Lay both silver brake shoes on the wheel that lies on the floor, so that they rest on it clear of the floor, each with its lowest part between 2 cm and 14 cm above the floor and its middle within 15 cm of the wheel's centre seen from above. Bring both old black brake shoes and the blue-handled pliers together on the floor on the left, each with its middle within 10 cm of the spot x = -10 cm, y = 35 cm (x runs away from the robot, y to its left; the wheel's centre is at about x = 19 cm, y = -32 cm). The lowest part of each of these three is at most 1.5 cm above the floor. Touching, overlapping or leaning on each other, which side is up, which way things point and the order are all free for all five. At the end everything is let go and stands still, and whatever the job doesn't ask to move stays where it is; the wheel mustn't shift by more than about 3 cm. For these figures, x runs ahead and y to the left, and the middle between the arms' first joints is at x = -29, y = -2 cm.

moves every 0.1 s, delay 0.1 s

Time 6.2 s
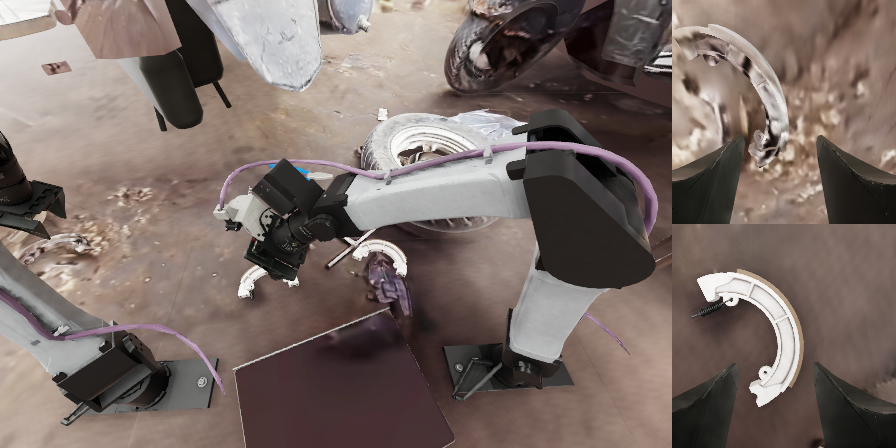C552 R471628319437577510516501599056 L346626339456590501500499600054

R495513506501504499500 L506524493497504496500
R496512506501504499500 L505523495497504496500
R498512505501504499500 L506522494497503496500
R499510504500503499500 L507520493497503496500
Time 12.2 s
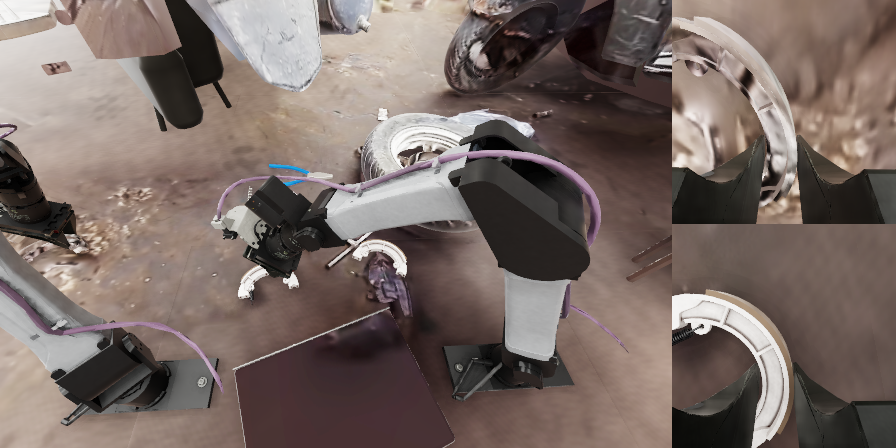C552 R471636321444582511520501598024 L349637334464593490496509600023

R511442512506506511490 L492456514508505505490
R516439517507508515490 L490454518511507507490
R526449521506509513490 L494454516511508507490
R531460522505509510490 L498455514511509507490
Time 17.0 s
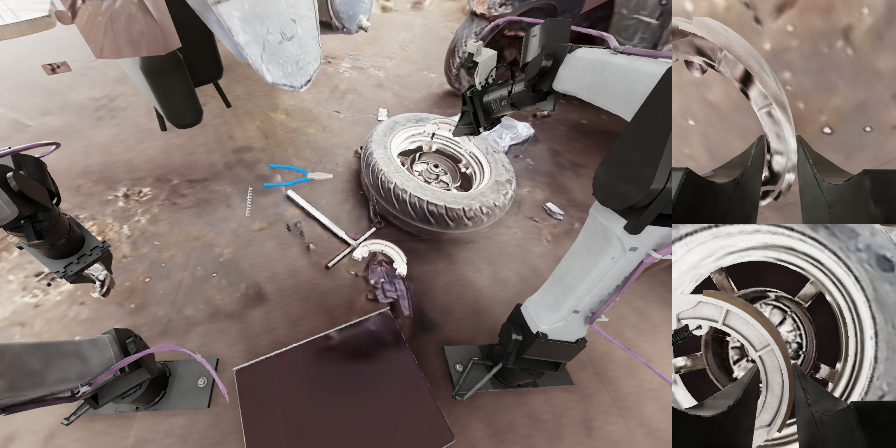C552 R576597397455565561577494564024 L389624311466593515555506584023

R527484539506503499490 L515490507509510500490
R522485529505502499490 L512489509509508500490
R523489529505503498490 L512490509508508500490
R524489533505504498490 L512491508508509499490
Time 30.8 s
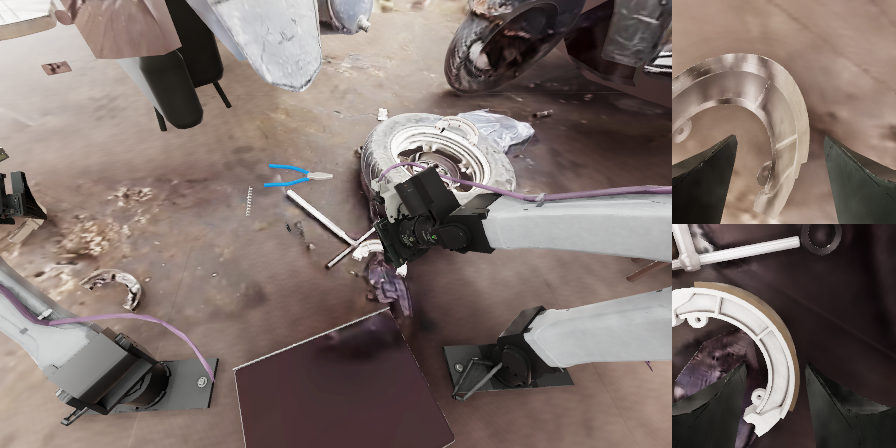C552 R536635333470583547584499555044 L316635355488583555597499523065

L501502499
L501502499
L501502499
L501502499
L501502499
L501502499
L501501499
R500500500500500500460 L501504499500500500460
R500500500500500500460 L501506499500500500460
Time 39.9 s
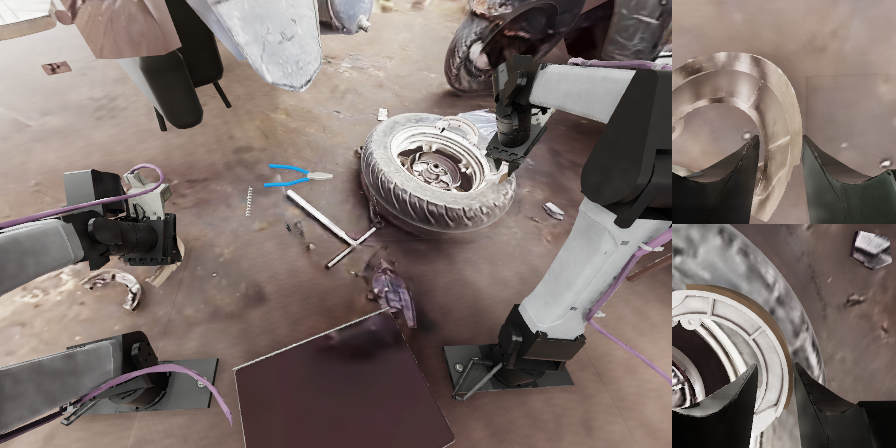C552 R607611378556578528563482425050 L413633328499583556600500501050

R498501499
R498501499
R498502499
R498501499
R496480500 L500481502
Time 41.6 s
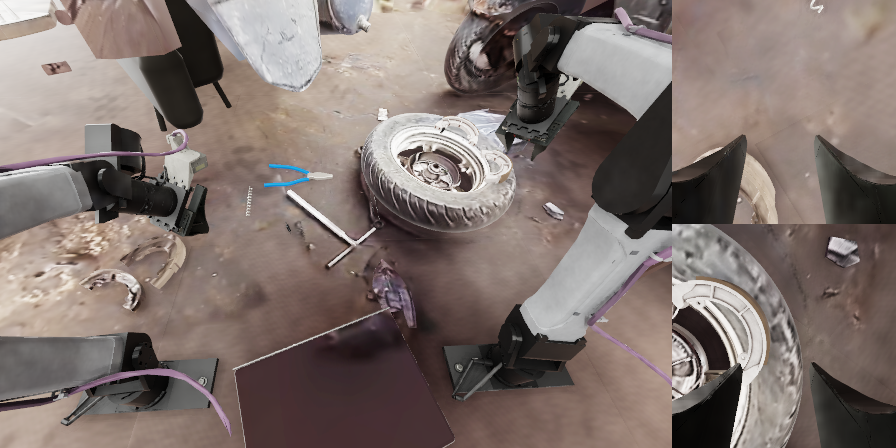C552 R607595374555578529563483424050 L429622343530579553588499452051

R493500487 L529494530505519498500
R493498487 L530495530504519498500
R493498487 L532496532504520498500
R492498487 L532496533504519498500
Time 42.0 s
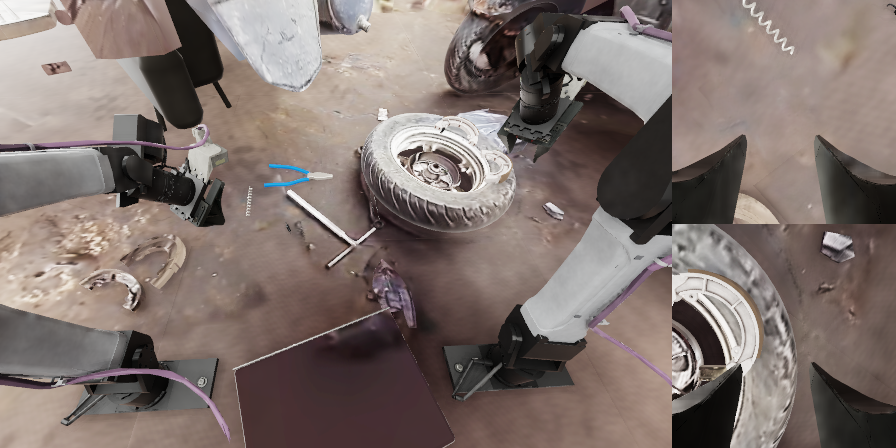C552 R606594371555578528563483424050 L437623352541578548577498437051

R492499488 L533497533503519499500
R492499487 L534496535503519499500
R493499487 L535497536502520499500
R493499487 L535499535501519500500
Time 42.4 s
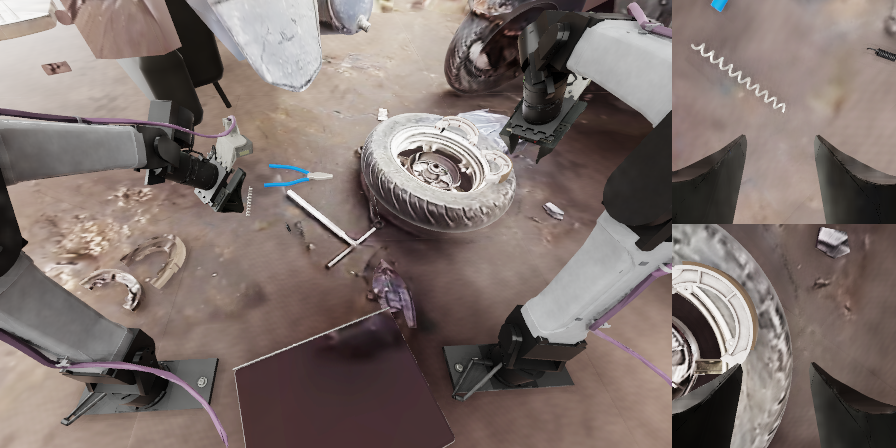C552 R606593369555578528563483424050 L448624363549578539563498423051

R493499487 L535499535501519501500
R493499487 L536498536501518501500
R493500489 L526498527501514500500
R493500490 L525498528501513501500
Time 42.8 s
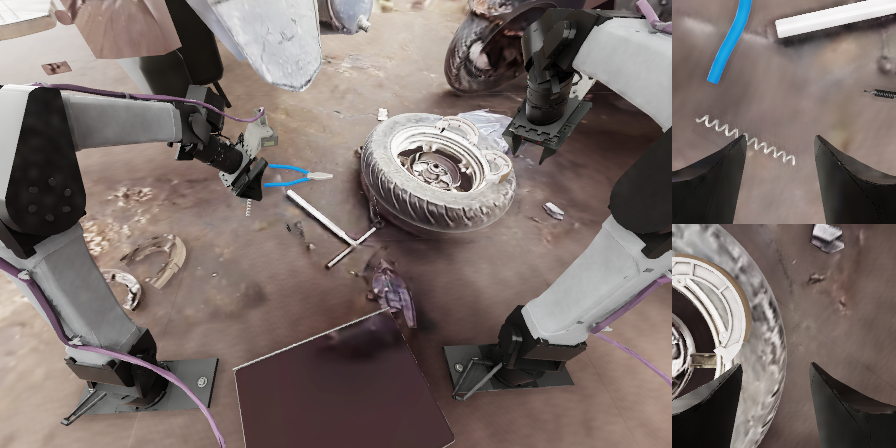C552 R606591367555578529563484424050 L456624372553580530552498415051

R493501489 L527497529500513503500
R493501488 L530498534501514503500
R493500489 L526500528501512503500
R494500490 L519500524501510504500
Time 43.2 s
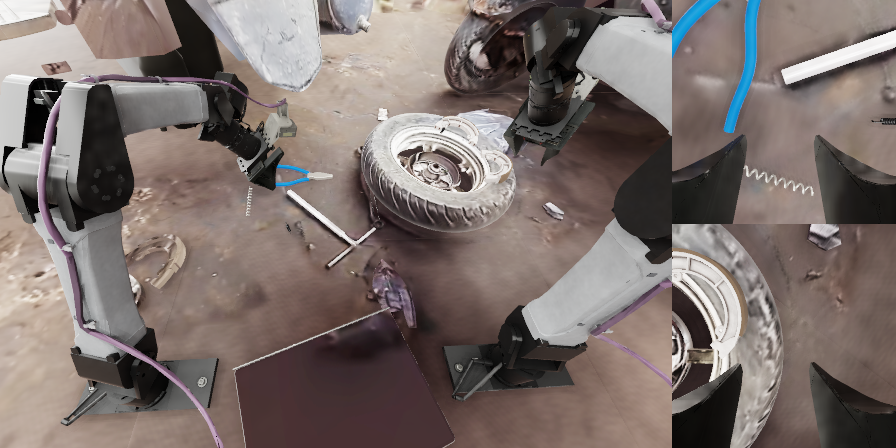C552 R605590365555579529563484424050 L465624381553582521541497409051

R494501490 L515500521500508505500
R494502490 L513500520501507505500
R494502491 L512501518501506505500
R494502492 L510502514501505504500
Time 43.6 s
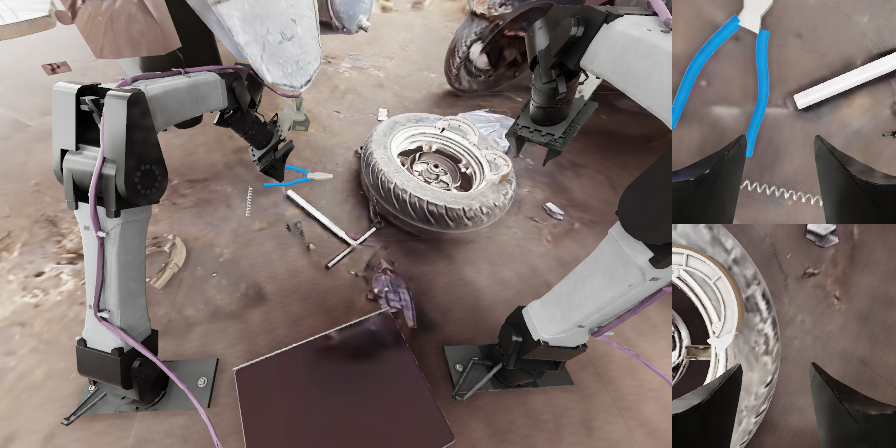C552 R605590364555578529563484424050 L468622386550585517536497407051

R494503492 L509503513501505504500
R494503492 L508504511500505503500
R494502492 L508504511500505503500
R494502492 L508504511500504503500
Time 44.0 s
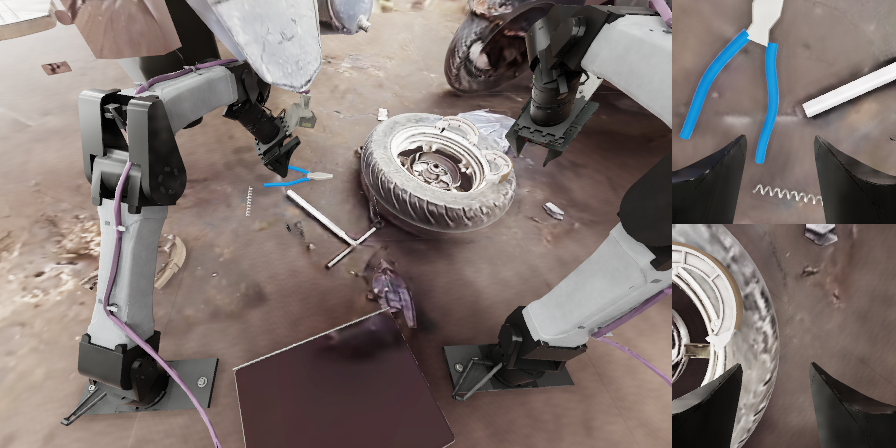C552 R605590363555579529563484424050 L469622388548586515533498406051

R495502493 L507504509500504502500
R495503493 L506505506501503502500
R495503494 L505505504
R495503494 L504505503
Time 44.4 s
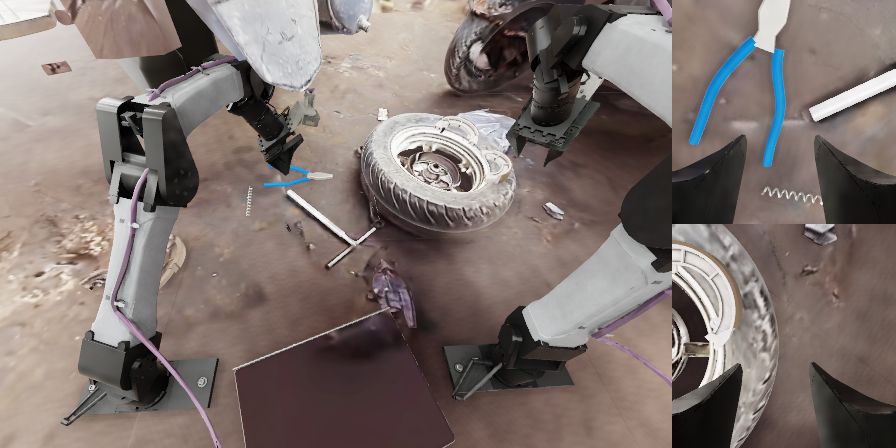C552 R604590362555579528563483424050 L470622390546587514532498405051

R496502496 L504505503
R499501497 L504506502
L503506501
L502503500
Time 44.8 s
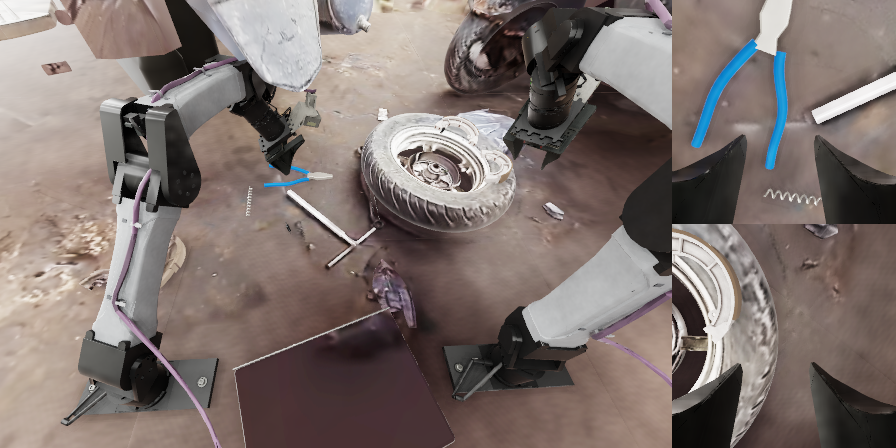C552 R603590361554579528563483425050 L471623390546588514531499405051

hold
hold
hold
L506511499500498498480
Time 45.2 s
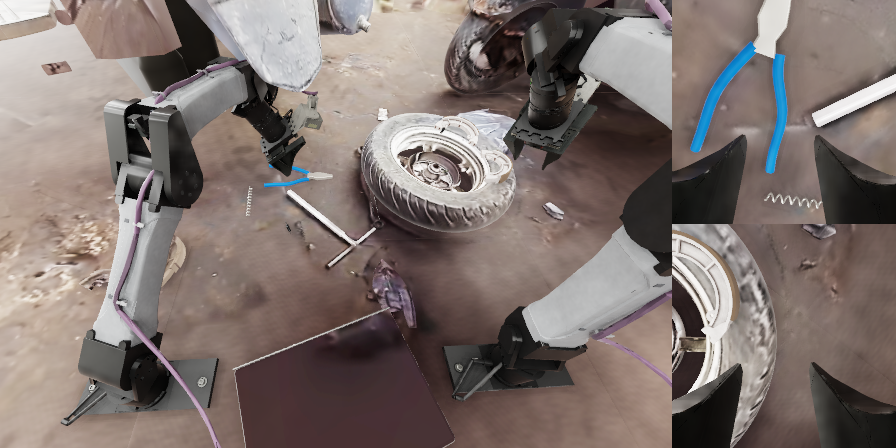C552 R603590361555579528563483424050 L471623390546588514530499405051

L510520498501496497480
L512526492498495497489
L508512487497495497500
L507499494500496497500
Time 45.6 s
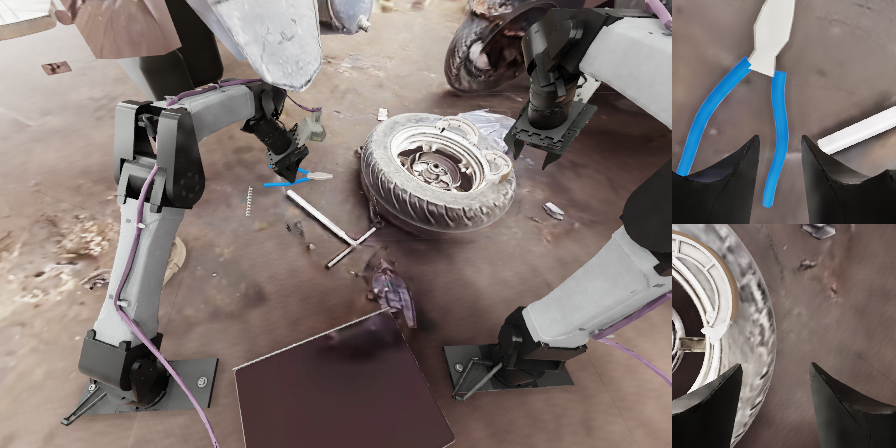C552 R603590361555579528563483424050 L475635391547587515531499405031

L505496498500497497500
L505494500501497498500
L505496500501498498500
L505498499
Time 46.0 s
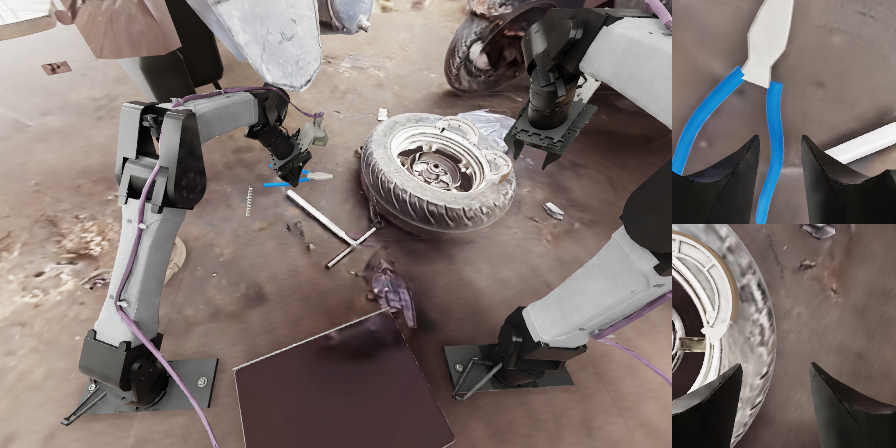C552 R603590361555579528563483424050 L476636391548586516533499405031

L502501499
L500504500
L500506501
L499508501
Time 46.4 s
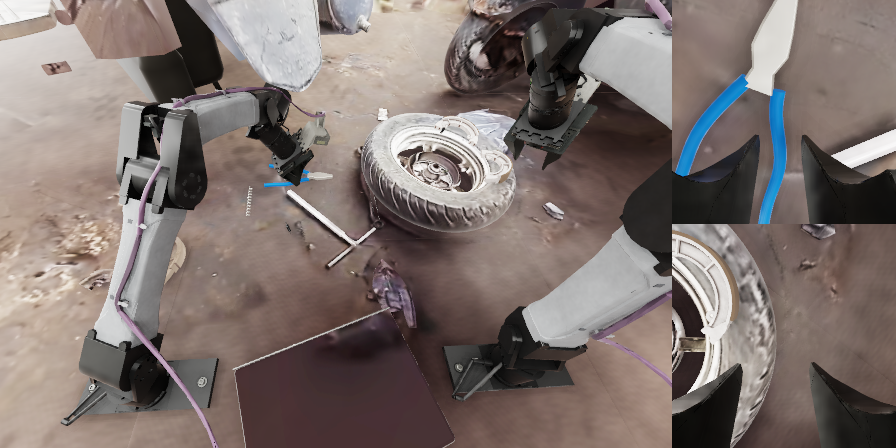C552 R603590361555579528563483424050 L476636392548586517532500405031

L499507501
L500505501
L500502501
L500502501
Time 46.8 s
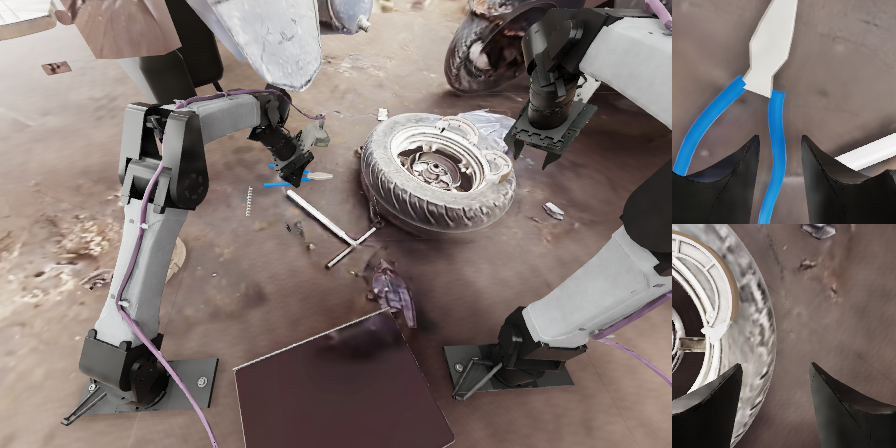C552 R603590361555579528563483424050 L476637392548586516532500405031

L500502501
L500502501
L499502500
L499502499
L500502499
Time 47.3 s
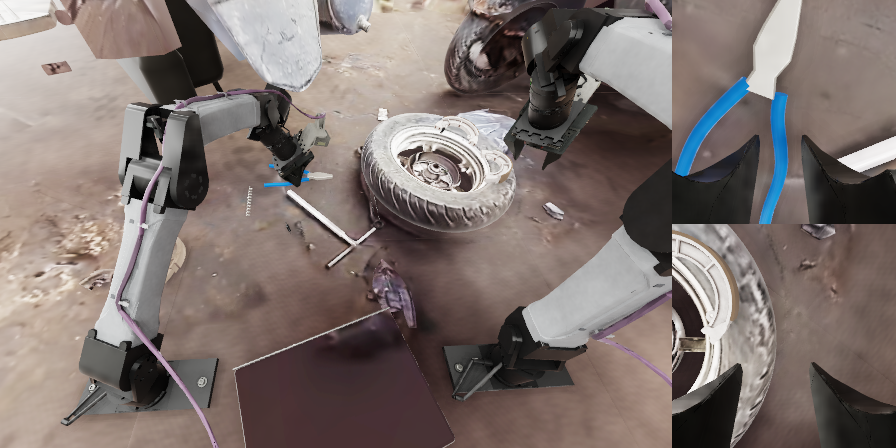C552 R603590361555579528563483424050 L477637392548586517534500406031

L500502499
L500502498
hold
hold
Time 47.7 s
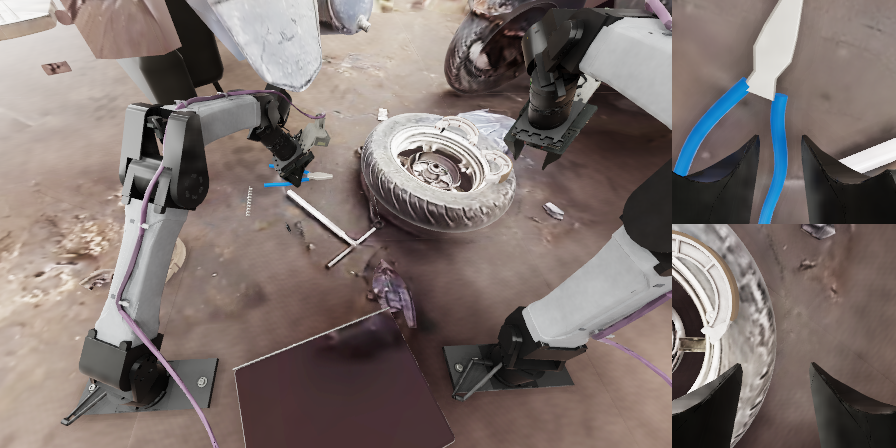C552 R603590361555579528563483424050 L477637392548586517534499406031

L500501498
hold
L499503498499500500469
L499505499499500500469
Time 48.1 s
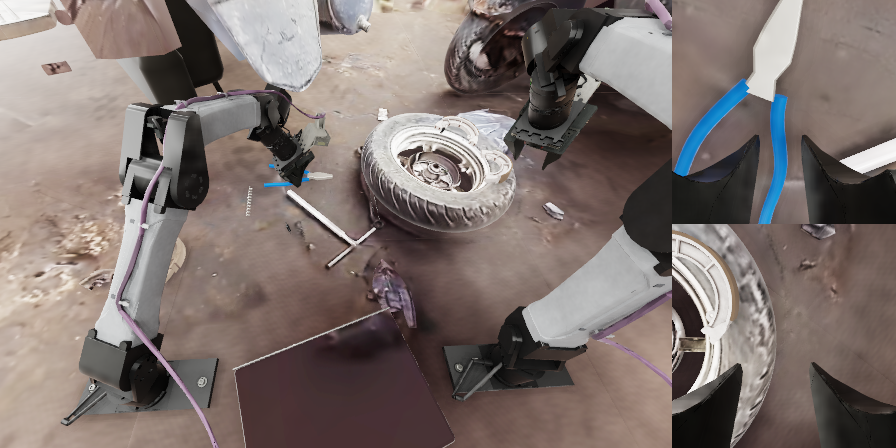C552 R603590361555579528563483424050 L477637392549586517534499406012

L499505499500500500488
L500505498499500500489
L500505498499500500489
L500505498
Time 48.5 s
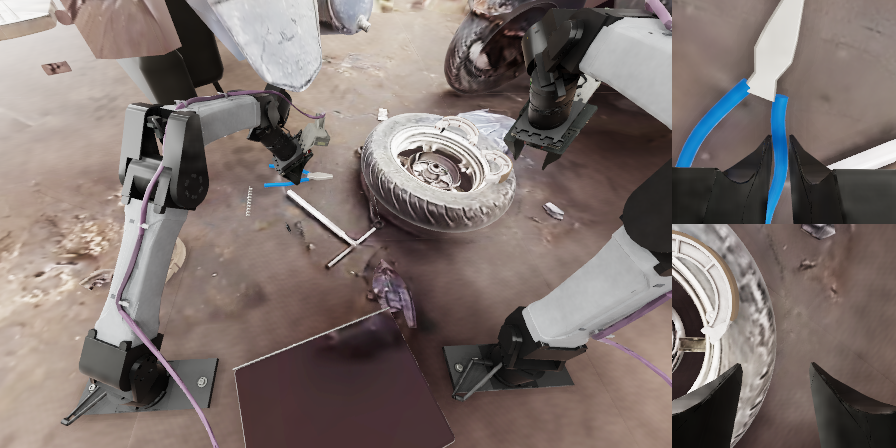C552 R603590361555579528563483424050 L477637392549586517535499406012

L500505498
L500505498
L500504498
L499504498
L499505498
L499505498
L499505498
L499505498
L499504498
L499504498
L499505498
L500505498
L499504498
L499504498
L499505498
L499485498
L499465498
L492464492501493499490
L486468494507485497490
L478468481507481497490
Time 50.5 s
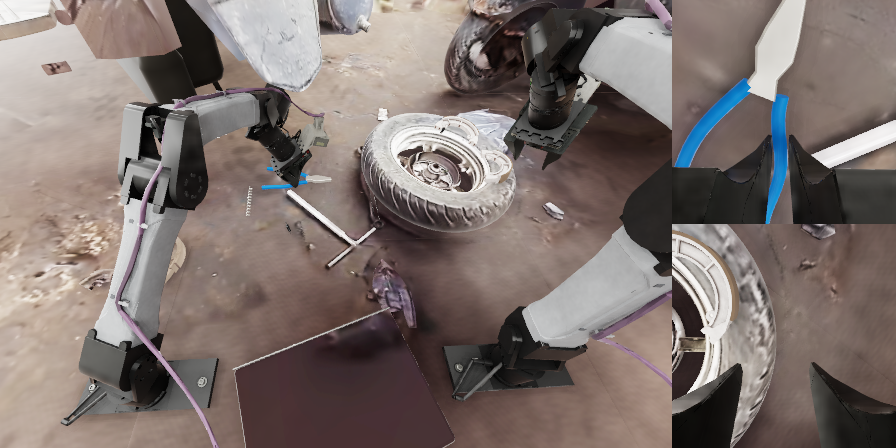C552 R603590361555579528563483424050 L475637387549586517540496408012

L470465472505479498490
L468466474505479498490
L467470475504479499490
L467473473504479500490
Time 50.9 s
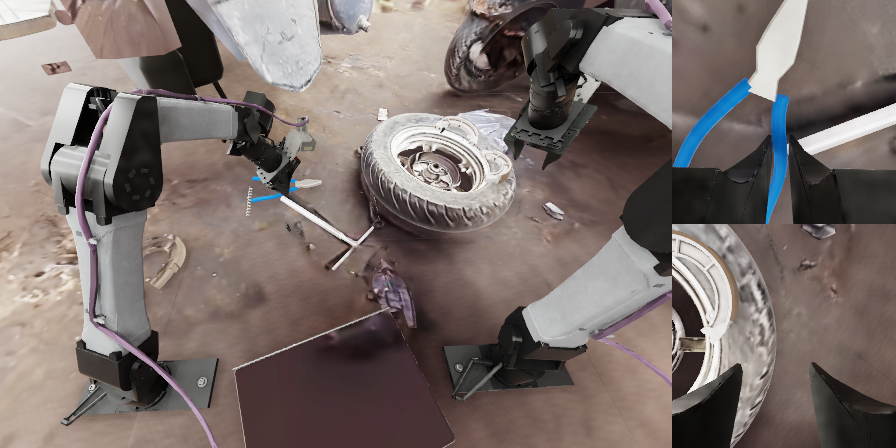C552 R603590361555579528563483424050 L467634376547584527556496417012

L466476471504480501490
L475477483504485501490
L476476485505485500490
L475475482507484500490
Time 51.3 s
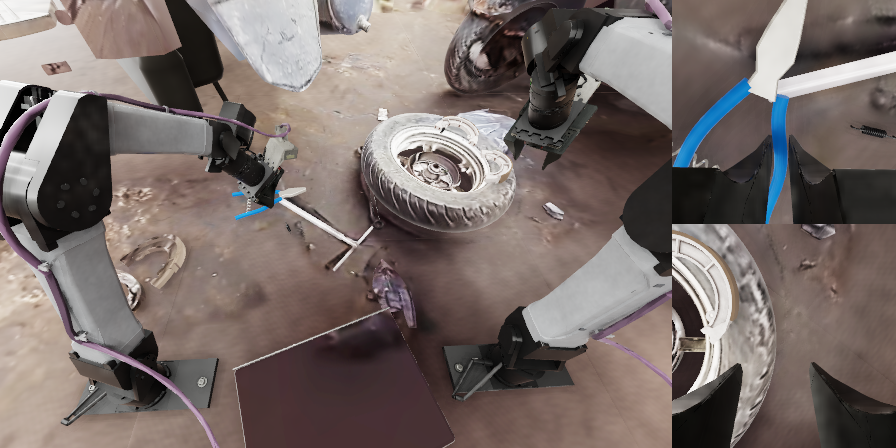C552 R603590361555579528563483424050 L461634367543585532566495425012

L470474474506482501490
L477473486507485501490
L479472489508485501490
L478473486509484501490
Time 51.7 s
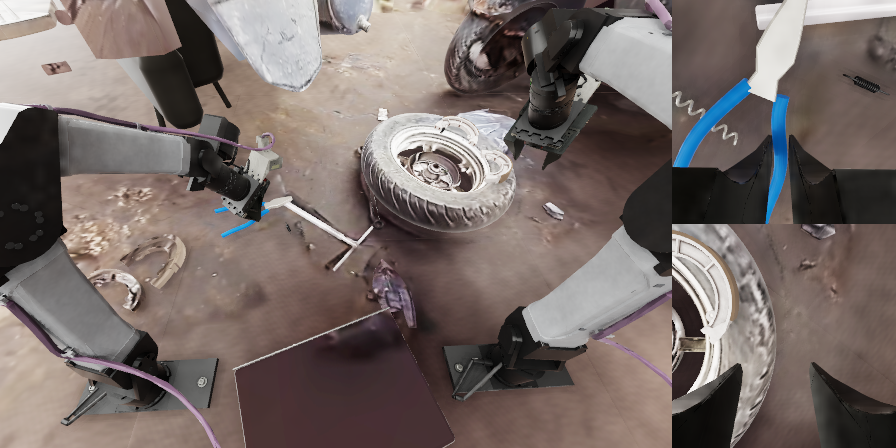C552 R603590361555579528563483424050 L454633354536585537577495436012

L473473477508482501490
L479474489508486501490
L479475489508485501490
L478477484507484501490
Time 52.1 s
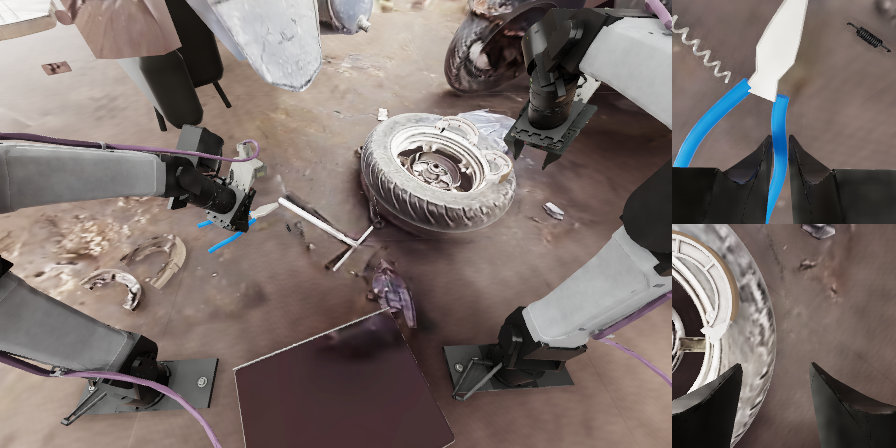C552 R603590361555579528563483424050 L449631346531585542583496445012

L474478475507482501490
L480478487507485501490
L480480485506484502490
L478482480505483502490
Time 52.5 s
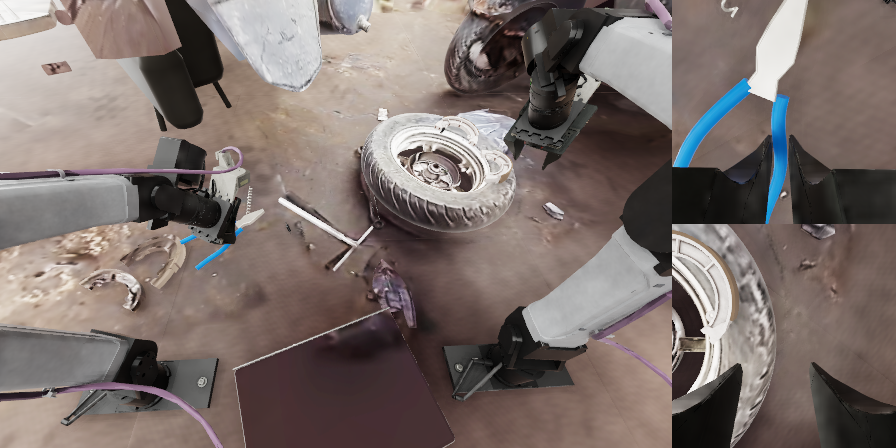C552 R603590361555579528563483424050 L443629335525585546591497458012

L474482471505481503490
L480481485507485502490
L481482486507484502490
L479485480505482503490
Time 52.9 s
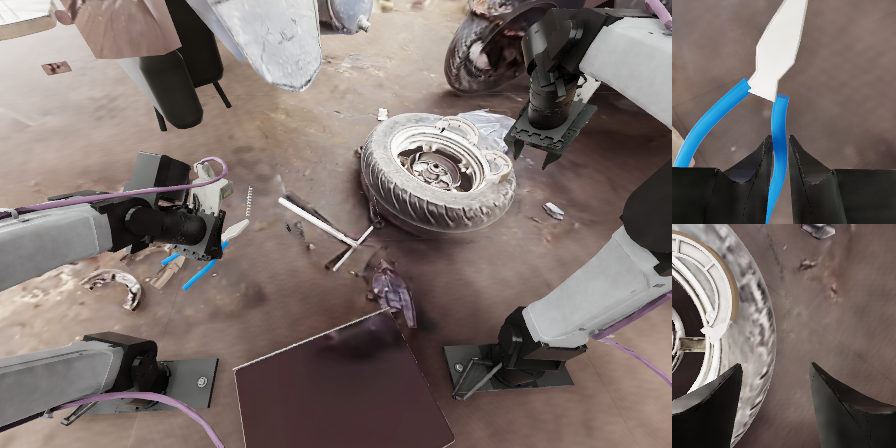C552 R603590361555579528563483424050 L440628327519585549595497468012

L477486473504480503490
L476485473505478503490
L477485472505476503490
L480487478505479503490
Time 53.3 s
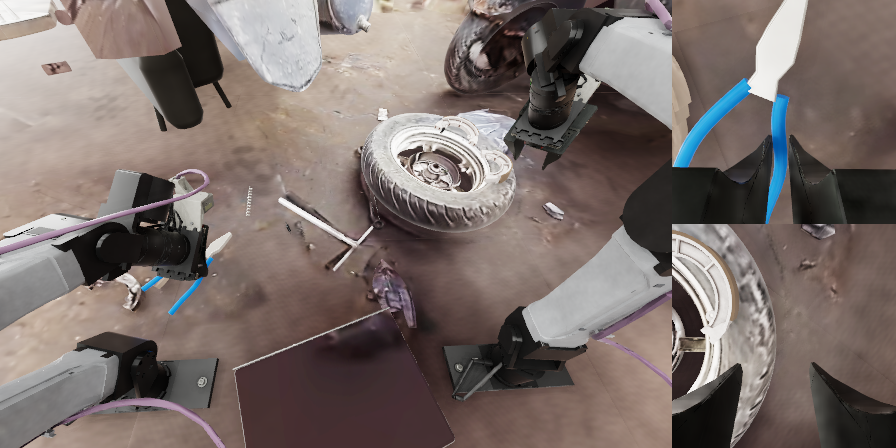C552 R603590361555579528563483424050 L434627313509587548599498486012

L482491483505477503490
L484494485504476503490
L487494490504480503490
L489498501506485503490
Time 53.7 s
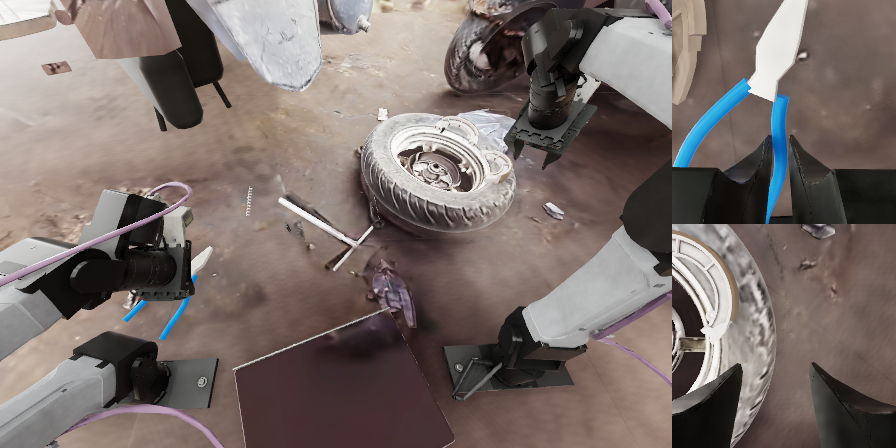C552 R603590361555579528563483424050 L431628305498588547600499506012

L491502508507490503490
L492505508506494504490
L493503508505496504490
L493500508506497503490
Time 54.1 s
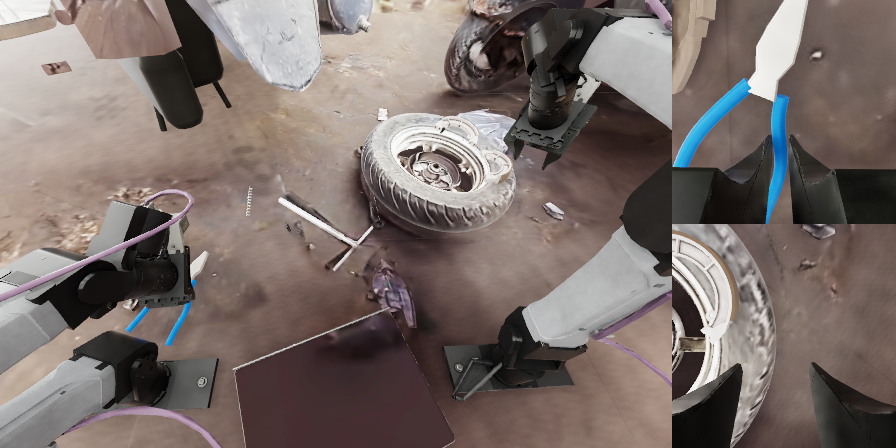C552 R603590361555579528563483424050 L431633306496587549599498511012

L493498508506497503490
L493498507505497504490
L494498509505498504490
L493499509505497503490
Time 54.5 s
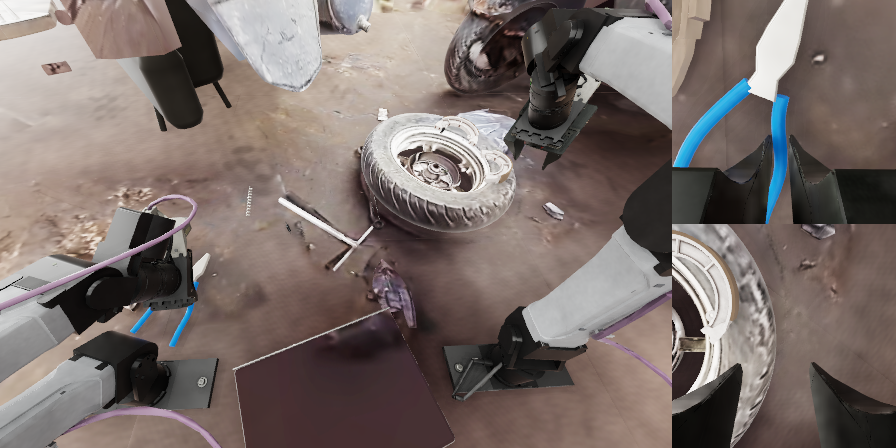C552 R603590361555579528563483424050 L431635306496587549599498511012

L493498507504498504490
L494495507504498504490
L494492508505498503490
L493491508505497503490
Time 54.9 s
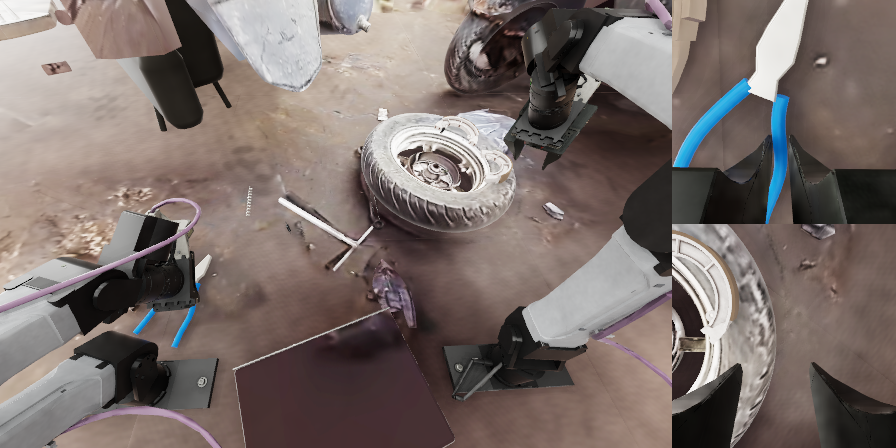C552 R603590361555579528563483424050 L431637306496587549599498511012

L494491508505498503490
L495490508505498503490
L495491507505498503490
L496492507504498502490
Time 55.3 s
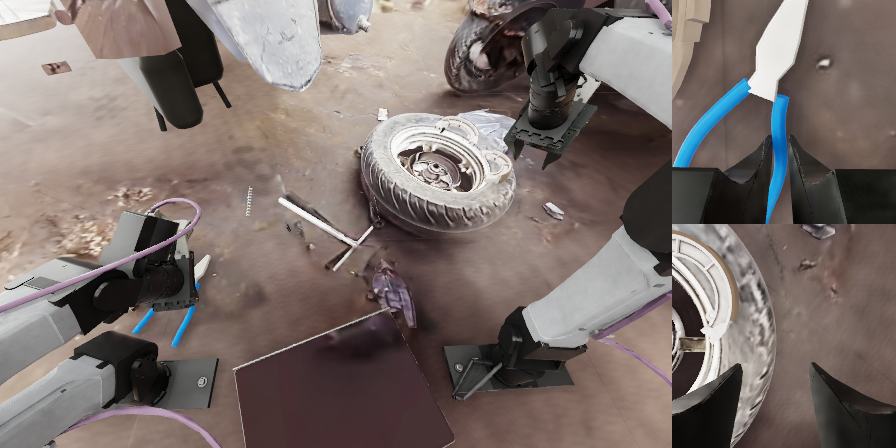C552 R603590361555579528563483424050 L429636306494587549599500512012

L497493506503499501490
L499493505
L501494504
L501494504
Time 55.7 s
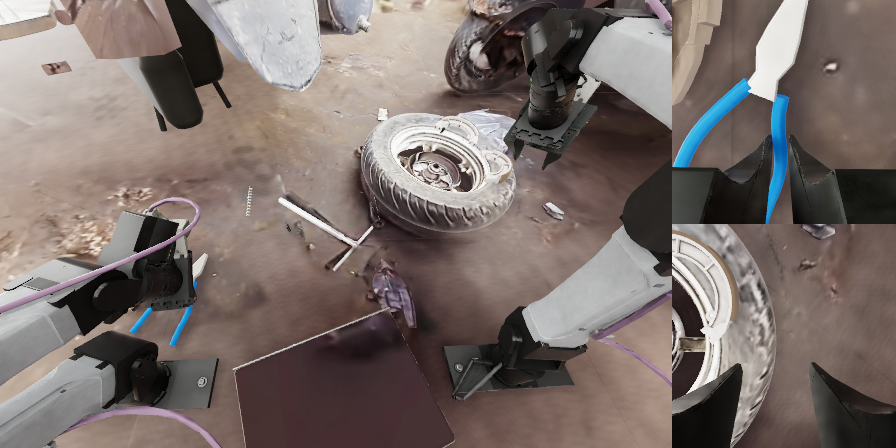C552 R603590361555579528563483424050 L429636307492586550599501513012

L501495504
L501497502
L500499501
hold
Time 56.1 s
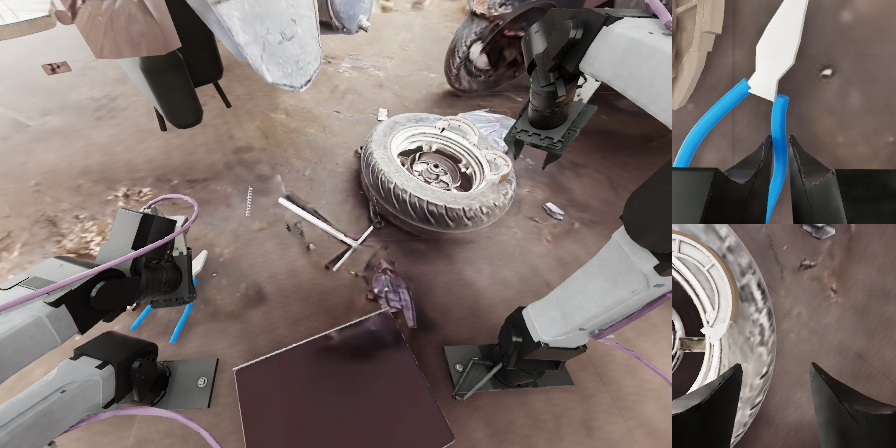C552 R603590361555579528563483424050 L429635308493585551599501513012

hold
R500500500500500500488 L500500500500500500522
R499500500500500500488 L500500500500500500522
R500500500500500500492 L500500499500500500517
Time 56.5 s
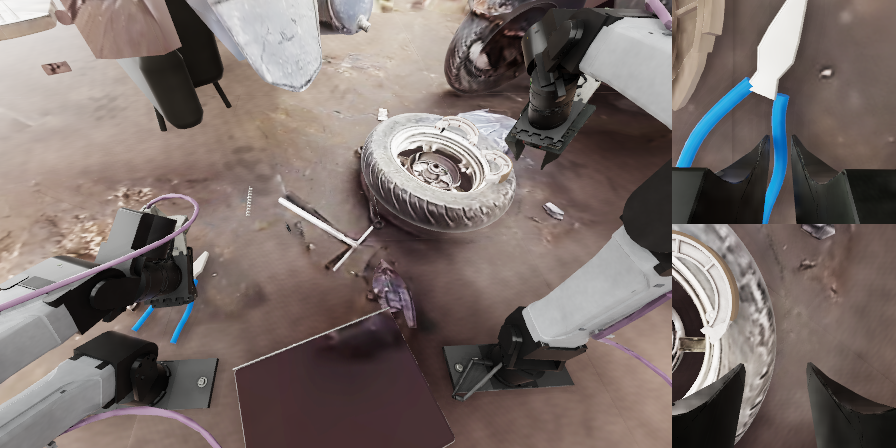C552 R603590361555579528563483424039 L429634309493585553599500513033

L500504497
L500505496
L500505496
R493502496502494499500 L500490498
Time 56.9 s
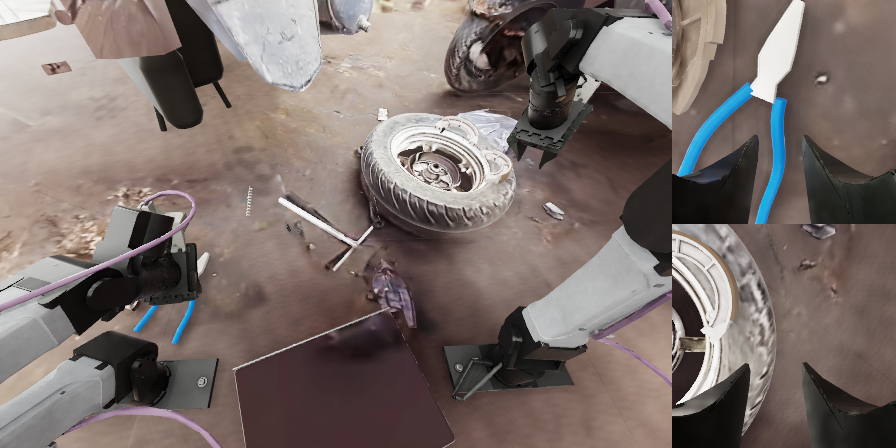C552 R603590361555579528563483424038 L429633309493584554599500513033

R486503493503489498500 L500475500
R483503492504486497500 L501465505
R475503490505484497500 L502472507
R468508487504483497500 L501487502
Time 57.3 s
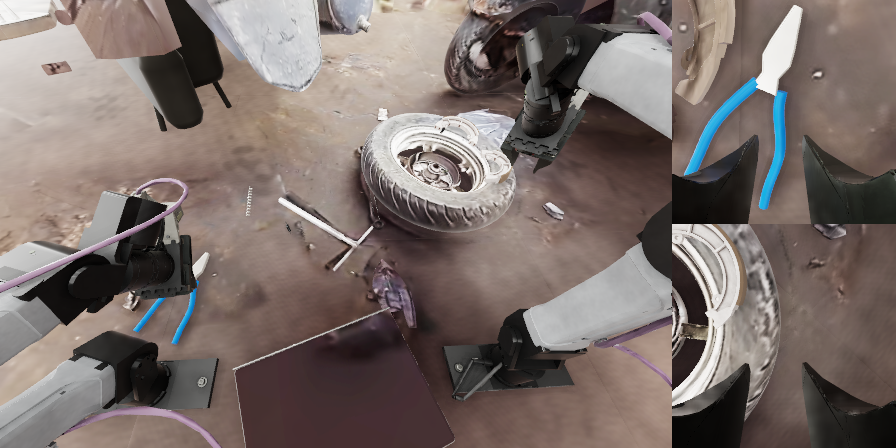C552 R598592358553576539572485432038 L429624310493584554599500513033

R469509487503484497500 L500496499
R469509489503485498500 L500496499
R468509489504486498500 L500495499
R465509489505486498500 L500495500
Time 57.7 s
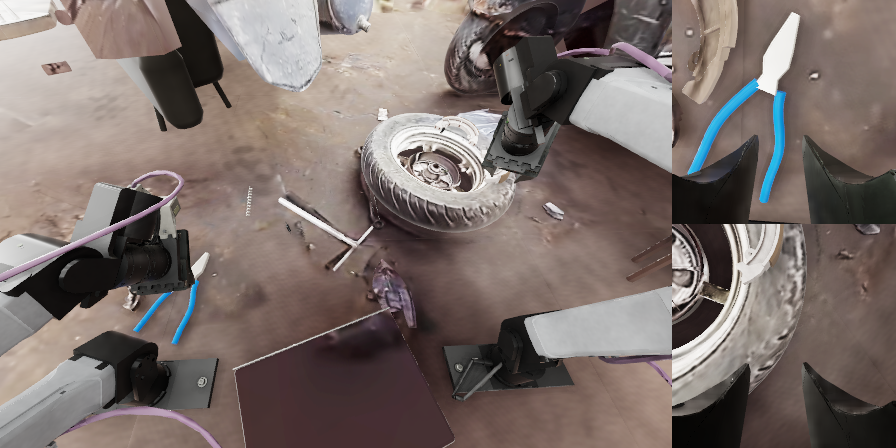C552 R585595353545573552583486447038 L429623309493584553599500513033

R464509490505486498500 L500495500
R464509492505487498500 L500495499
R464510493505488498500 L500495499
R477507496504493498500 L500496500
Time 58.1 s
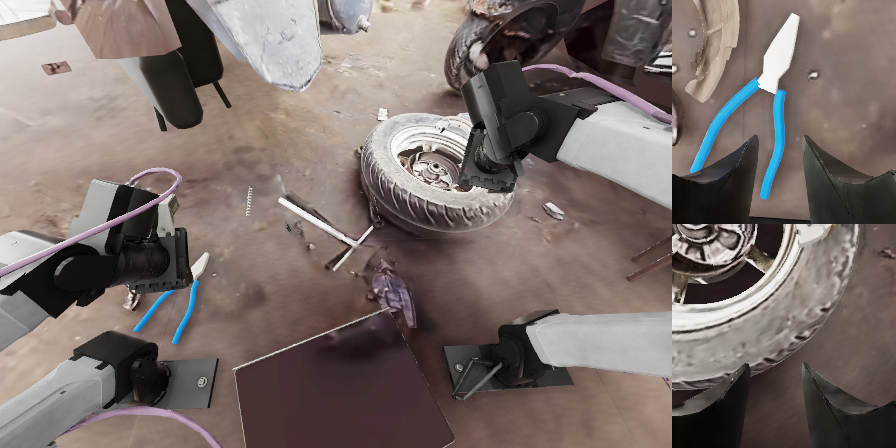C552 R571598349535570563592487463038 L429622309493584553599500513033

R476507497504493499500 L500496500
R471507498505492500500 L500496499
R463509496505489500500 L500496499
R475507498504493500500 L500496500
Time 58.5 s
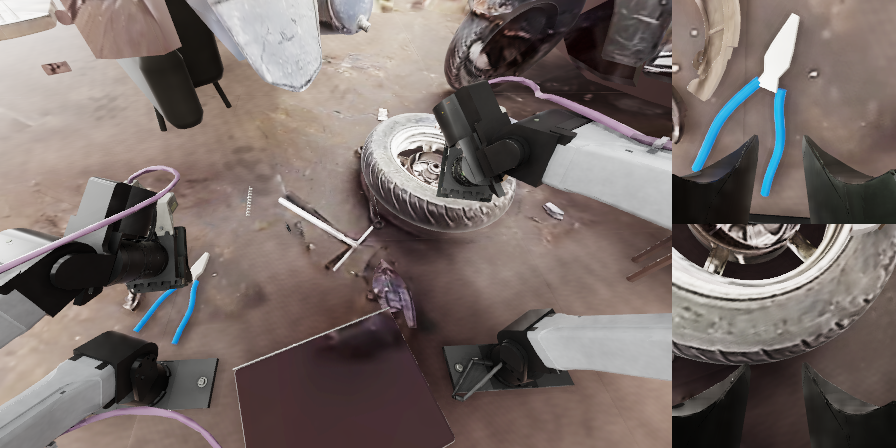C552 R561601347526567569596488476038 L429621309493584553599500513033

R474507499503494500500 L500496500
R469508501504492501500 L500496499
R461511501504489501500 L500495499
R474513500501493499500 L500496499
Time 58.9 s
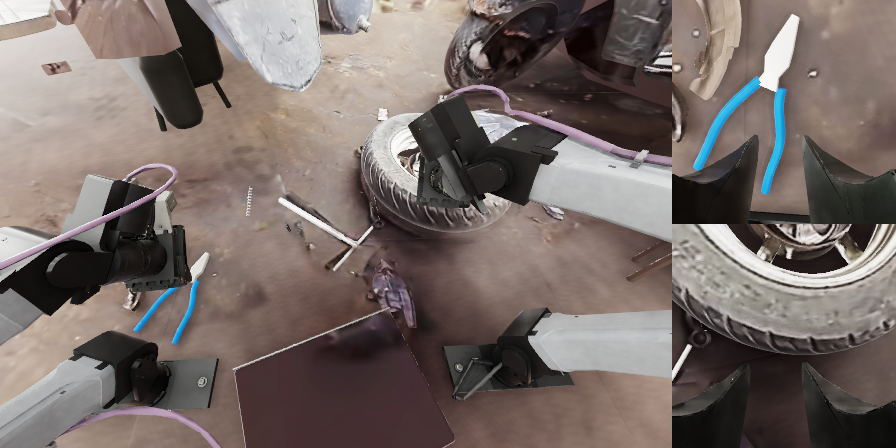C552 R549602347515564576599492487038 L429620309493584553599500513033

R474515501500492498500 L501496499
R468514503501491499500 L500496499
R461516502501488499500 L500495499
R473515501500491498500 L501495500
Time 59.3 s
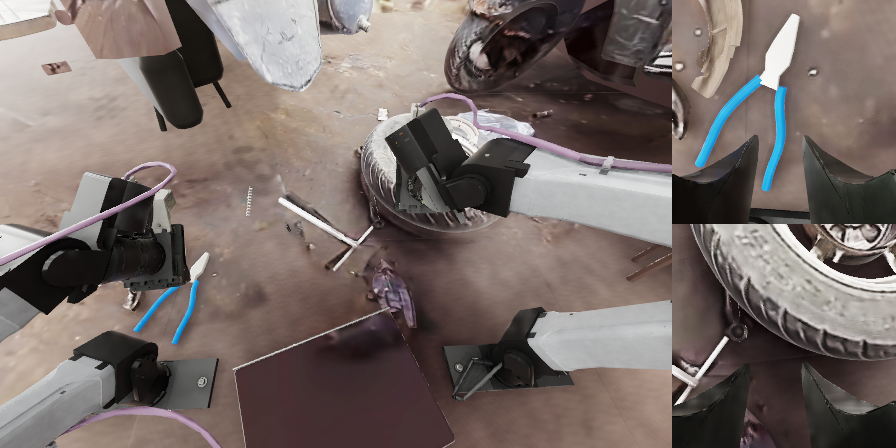C552 R538604347506562578600494498038 L429619309493584553599500513033

R472516502499490498500 L501496500
R466516504499488499500 L501495499
R458518504498485499500 L500495499
R469515503498488498500 L501496500
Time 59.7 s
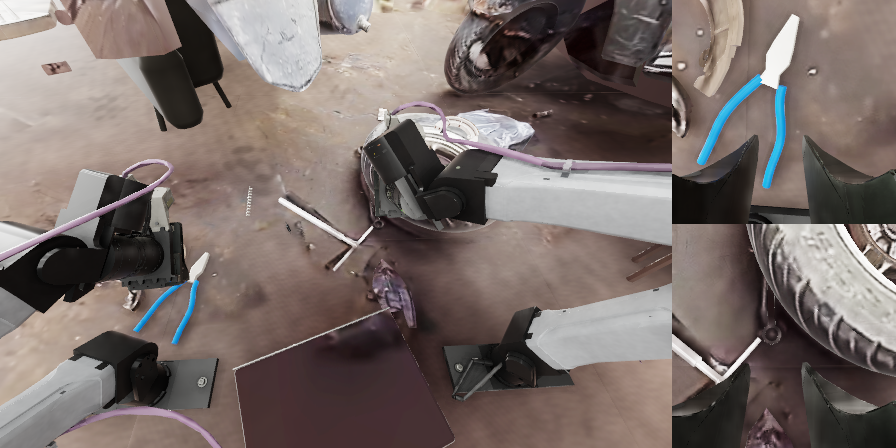C552 R528608348497561579599493509038 L429617309493584553599500513033

R467513505498487499500 L501496500
R460510509499486501500 L500496499
R452511510499483501500 L500495499
R461506508499486501500 L501497499
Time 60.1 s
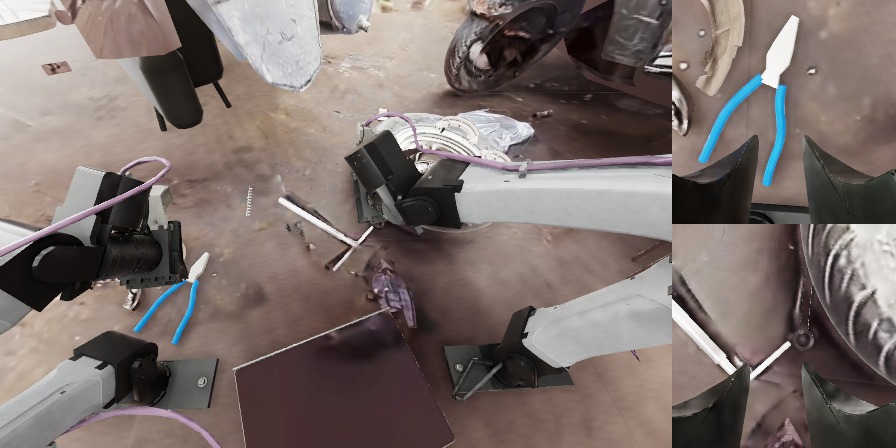C552 R517614349486562577597492524038 L429616309493584554599500513033

R460502510499486502500 L501497499
R455502514500485502500 L501496499
R448504516500482503500 L501495499
R461504510499486502500 L501496500
